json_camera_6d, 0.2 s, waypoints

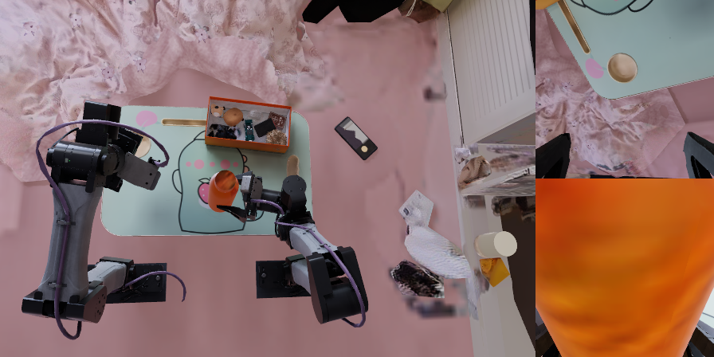R -109 38 1018, -98 -17 3, 17 -94 29, 69. L -316 -46 867, -10 -8 99, -42 91 3, 73. Camera 1164, 13 -23 -96
{"right": {"position": [-0.109, 0.038, 1.018], "rotation": [0.023, -0.293, -0.956, 0.173, -0.940, 0.293], "gripper": 0.069}, "left": {"position": [-0.316, -0.046, 0.867], "rotation": [0.904, 0.409, 0.121, -0.416, 0.909, 0.033], "gripper": 0.073}}

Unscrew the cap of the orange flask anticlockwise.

{"right": {"position": [-0.131, 0.033, 1.027], "rotation": [0.017, -0.231, -0.973, 0.079, -0.970, 0.231], "gripper": 0.028}, "left": {"position": [-0.285, -0.031, 0.875], "rotation": [0.840, 0.535, 0.091, -0.536, 0.844, -0.007], "gripper": 0.072}}
